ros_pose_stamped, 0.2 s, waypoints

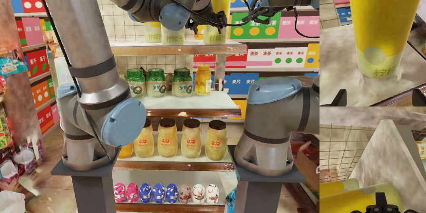R 465 -288 370, 50 72 -48, -27 -39 -88, 0. L 368 -128 327, 76 -30 -58, -35 -94 3, 88. Camera -574 -11 380, 93 8 -36, 7 -100 -2
right_pose: {position: {x: 0.4649, y: -0.2881, z: 0.3698}, orientation: {x: -0.821, y: 0.256, z: -0.152, w: 0.487}}
right_gripper: {position: 0.0004}
left_pose: {position: {x: 0.3683, y: -0.1277, z: 0.3273}, orientation: {x: 0.876, y: -0.151, z: 0.448, w: 0.096}}
left_gripper: {position: 0.0876}

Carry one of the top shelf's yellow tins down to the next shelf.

right_pose: {position: {x: 0.4680, y: -0.2883, z: 0.3672}, orientation: {x: -0.811, y: 0.262, z: -0.142, w: 0.504}}
right_gripper: {position: 0.0000}
left_pose: {position: {x: 0.3715, y: -0.1328, z: 0.3253}, orientation: {x: 0.873, y: -0.148, z: 0.456, w: 0.091}}
